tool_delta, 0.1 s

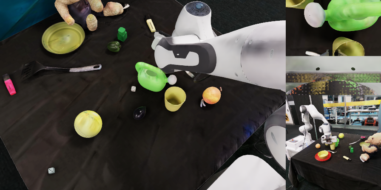R 126 687 495, -10 99 6, -86 -11 50, 5. Camera 761, 1 89 46, 100 -1 0

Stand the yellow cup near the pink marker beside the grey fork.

R500500500500500500495
